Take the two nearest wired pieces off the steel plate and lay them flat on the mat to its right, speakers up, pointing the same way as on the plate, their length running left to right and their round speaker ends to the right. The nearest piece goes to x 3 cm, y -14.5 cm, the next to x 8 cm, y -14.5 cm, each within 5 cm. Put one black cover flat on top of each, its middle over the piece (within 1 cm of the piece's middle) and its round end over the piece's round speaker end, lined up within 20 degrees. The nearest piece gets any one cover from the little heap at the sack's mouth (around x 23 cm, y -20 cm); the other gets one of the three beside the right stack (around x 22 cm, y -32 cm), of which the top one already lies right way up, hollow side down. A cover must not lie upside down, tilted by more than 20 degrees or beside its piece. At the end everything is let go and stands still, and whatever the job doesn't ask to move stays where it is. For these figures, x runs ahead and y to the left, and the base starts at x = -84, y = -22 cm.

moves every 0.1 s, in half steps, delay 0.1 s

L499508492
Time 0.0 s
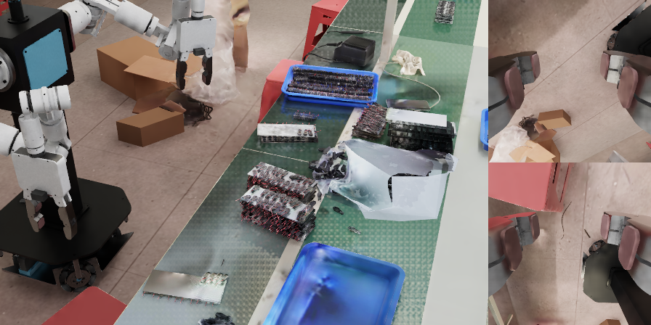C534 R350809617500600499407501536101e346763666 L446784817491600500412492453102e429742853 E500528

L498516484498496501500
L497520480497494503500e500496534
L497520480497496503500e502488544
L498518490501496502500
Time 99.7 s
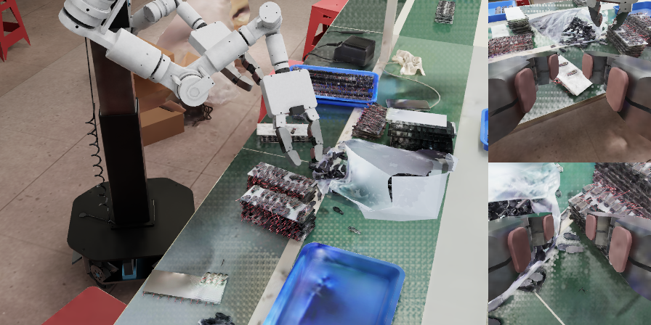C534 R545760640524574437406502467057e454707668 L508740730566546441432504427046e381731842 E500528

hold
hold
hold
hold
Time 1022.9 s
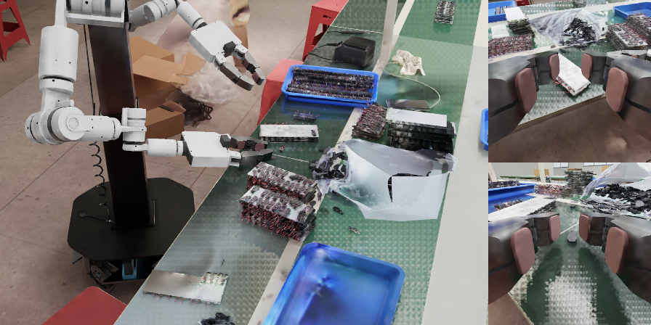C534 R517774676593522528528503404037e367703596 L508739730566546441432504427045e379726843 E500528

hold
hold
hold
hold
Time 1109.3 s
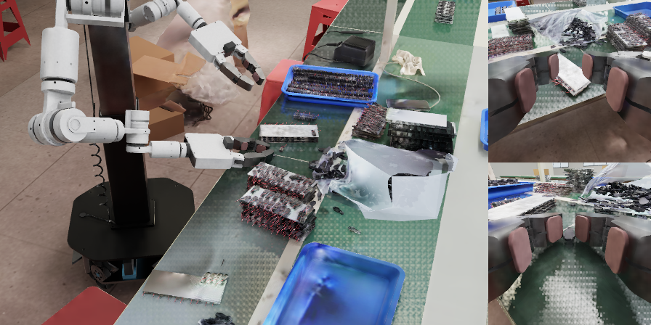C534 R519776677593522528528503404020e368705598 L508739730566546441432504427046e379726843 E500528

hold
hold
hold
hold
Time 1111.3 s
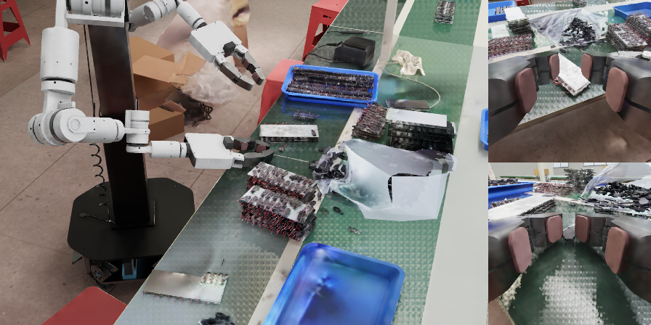C534 R519776677593522528528503404020e368705598 L508739730566546441432504427045e379726843 E500528

hold
hold
hold
hold
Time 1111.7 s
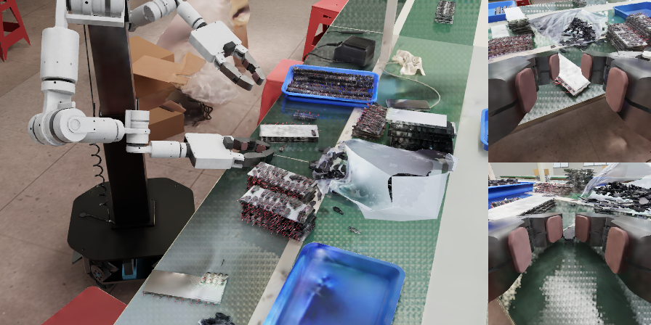C534 R519776677593522528528503404020e368705598 L508739730566546441432504427045e379726843 E500528

R500490500494498513500
R500478500491496527500
R506462501494496531500
R505466511491494537500e633428388
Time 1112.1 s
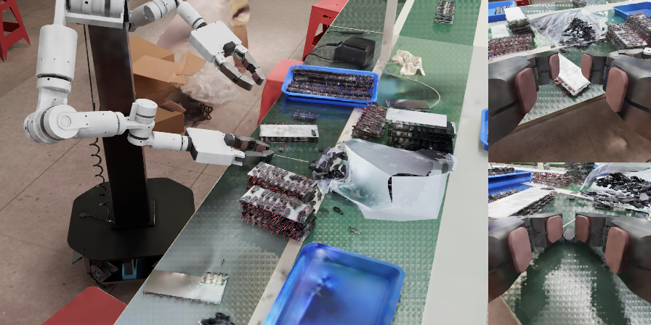C534 R519776676590533527528503404020e369701594 L508739730566546441432504427046e379726843 E500528

R504472517487488537500e618436412
R501480522487482537500e597446438
R509478527491472527500e590436441
R517474528494464515500e588424441
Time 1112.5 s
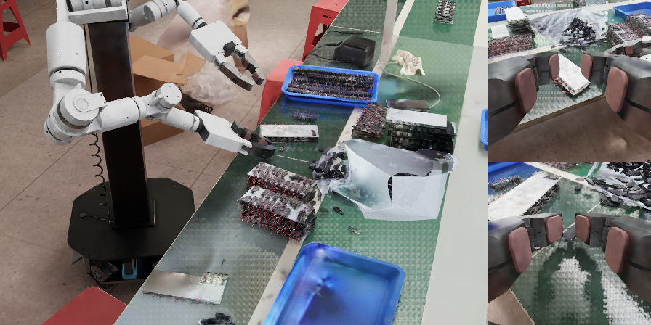C534 R520773680579552532536503407020e387691579 L508739730566546441432504427046e379726843 E500528

R529478514495466507500
R531486506495472505500
R524490501496484503500
R524490503498484500500
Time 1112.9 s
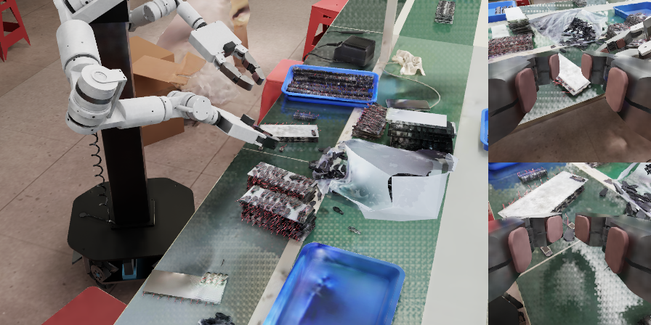C534 R523770685566559547557503418020e403678571 L508739730566546441432504427046e379726843 E500528

R516496516500478498500e527486495
R524496505502484498500e518496500
R515500510504484501500
R513504512504482499500
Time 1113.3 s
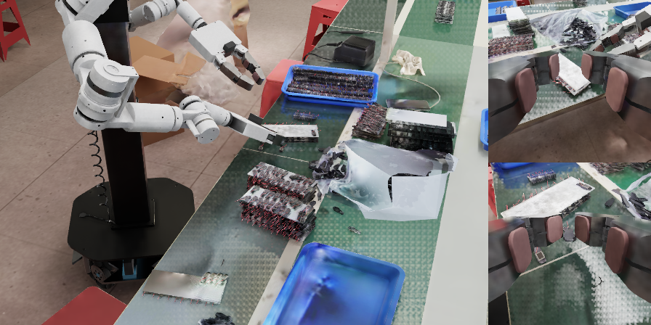C534 R526769688559558556569501427020e409676570 L508739730566546441432504426046e379726843 E500528

R515502510504484499500
R505506509504488501500e487538521
R507502509504488501500e487544525
R505504509504486501500
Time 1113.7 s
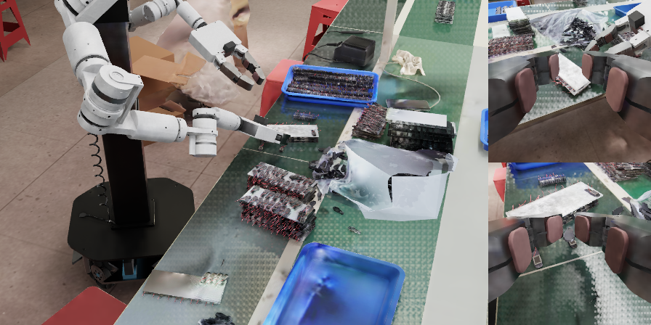C534 R528769690552556564577501436020e410681572 L508739730566546441432504426047e379726843 E500528

R509502509504486499500
R509502509502486498500
R505502507502492498500e504526519
R507502505502490498500e503528523
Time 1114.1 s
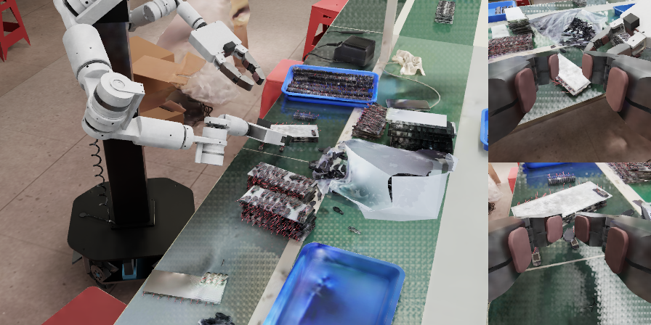C534 R529770691546555570583502444020e411686576 L508739730566546441432504427047e379726843 E500528

R501508504502486500500
R505504505504488501500
R507502505504490499500
R507502505502490498500
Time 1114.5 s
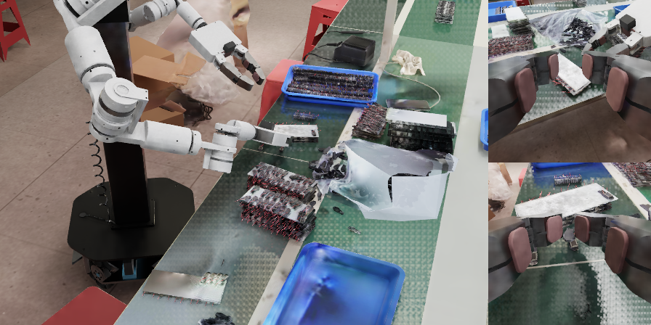C534 R529772692539553575588503452020e413691580 L508739730566546441432504427047e379726843 E500528

R504502502500494500500
R504500501500496498500
R500504500502494498500
R502504500502494500500e512516518
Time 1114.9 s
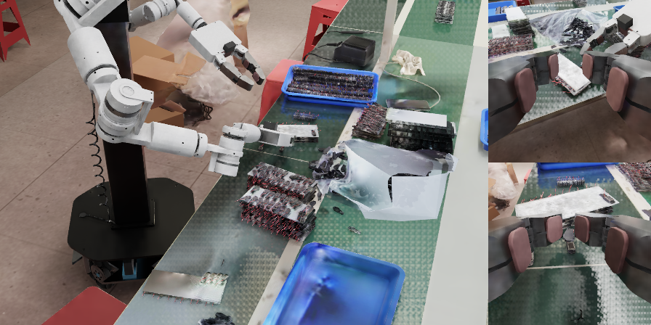C534 R530772692536552577590502457020e417693583 L508739730566546441432504426048e379726843 E500528

R504504501502494500500
R504502502502494500500
R502506502500494500500
R502504500500494498500
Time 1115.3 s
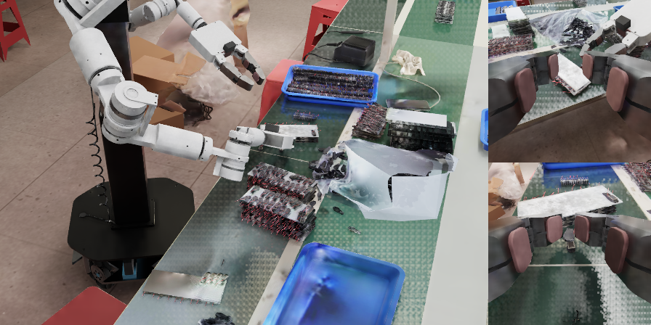C534 R530773693532551580592502461020e419695586 L508739730566546441432504426048e379726843 E500528

R502504500502494500500
R502504500502494500500
R502502502502494498500
R502502502
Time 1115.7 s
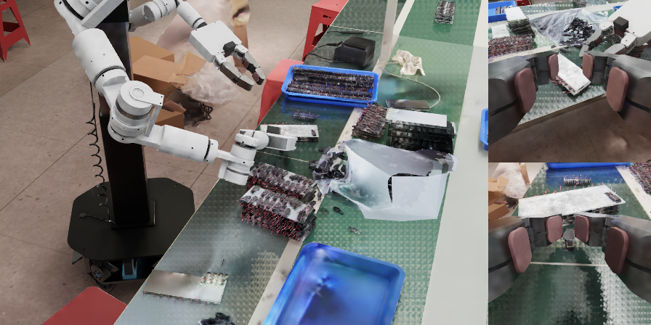C534 R530774692528550582594502466020e422696588 L508739730566546441432504427048e379726843 E500528

hold
hold
hold
hold
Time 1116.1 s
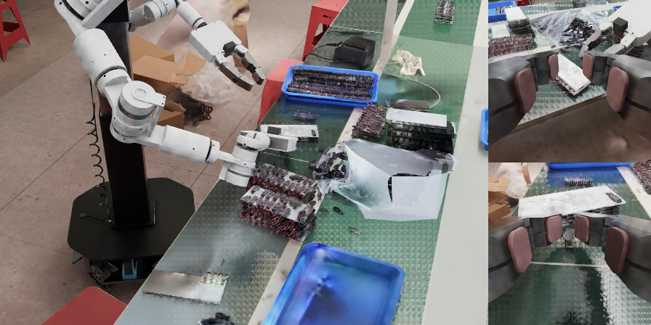C534 R531774693528550582594502467020e423696589 L508739730566546441432504427047e379726843 E500528

hold
hold
hold
hold
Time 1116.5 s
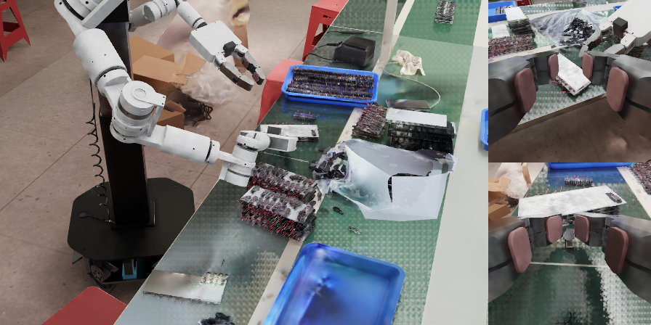C534 R531774693528550582594502467020e423696589 L508739730566546441432504427047e379726843 E500528

hold
hold
hold
hold
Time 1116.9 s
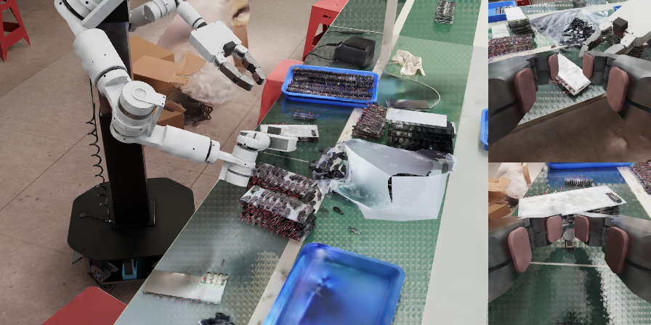C534 R531774693528550582594502467020e423696589 L508739730566546441432504427047e379726843 E500528

hold
hold
hold
hold
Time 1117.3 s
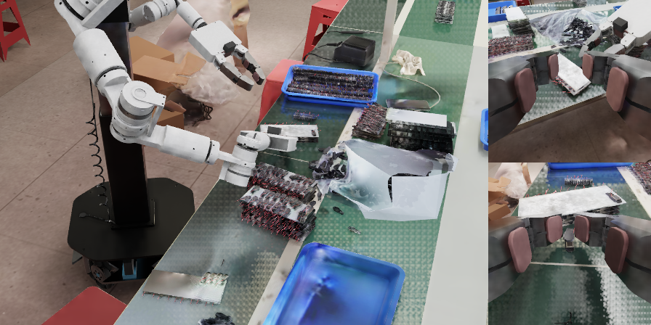C534 R531774693528550582594502467020e423696589 L508739730566546441432504427047e379726843 E500528

hold
hold
hold
hold
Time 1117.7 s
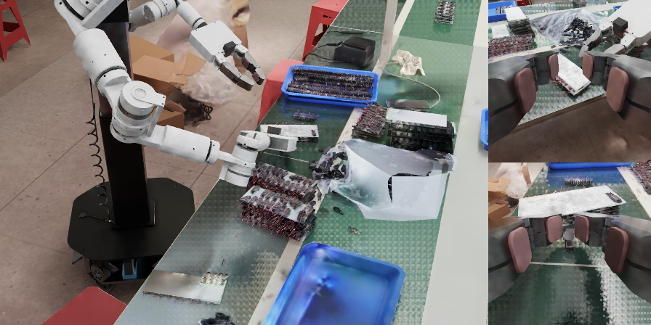C534 R531774693528550582594502467020e423696589 L508739730566546441432504427046e379726843 E500528

hold
hold
hold
hold
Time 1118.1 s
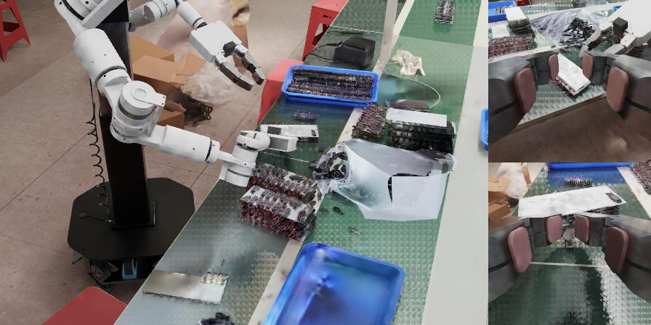C534 R531774693528550582594502467020e423696589 L508739730566546441432504427046e379726843 E500528

hold
hold
hold
hold
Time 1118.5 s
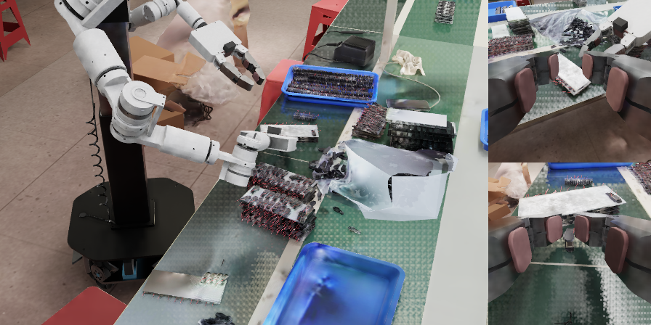C534 R531774693528550582594502467020e423696589 L508739730566546441432504427046e379726843 E500528

hold
hold
hold
hold
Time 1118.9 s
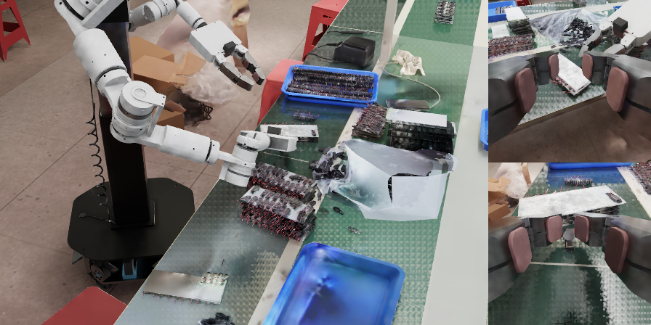C534 R531774693528550582594502467020e423696589 L508739730566546441432504427047e379726843 E500528

hold
hold
hold
hold
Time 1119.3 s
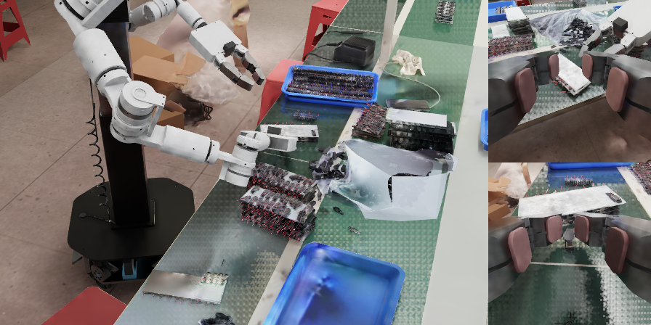C534 R531774693528550582594502467020e423696589 L508739730566546441432504427045e379726843 E500528

hold
hold
hold
hold
